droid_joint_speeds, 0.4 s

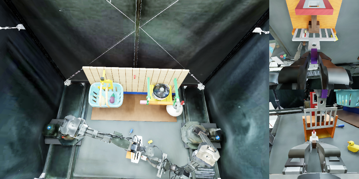R joints 59 30 41 84 -78 -18, -181 -114 51, 35 92 -17, 93 -36 -1, 8. L joints -15 22 -15 3 59 -8, -133 -53 156, -5 -38 -92, 99 -16 1, 12. Camera -216 12 1228, 44 -1 -90, 2 -100 2

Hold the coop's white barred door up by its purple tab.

[0.00, 0.00, 0.00, 0.00, 0.00, 0.00, 1.00, -0.01, 0.00, 0.00, 0.03, 0.01, -0.01, 1.00]
